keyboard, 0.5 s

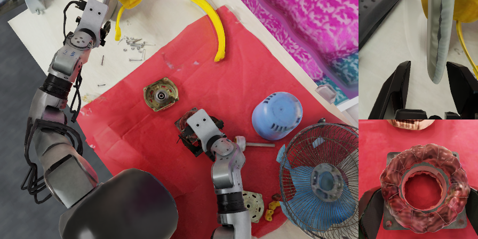R 41 919 185, -43 72 54, 79 1 61, 71. L -209 860 463, 15 61 78, 90 24 -36, 39. Camera 949, 0 98 22, 100 0 0

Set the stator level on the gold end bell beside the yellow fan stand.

R> d1 r35 w13 k1 e1 x41 L> a7 r23 s31
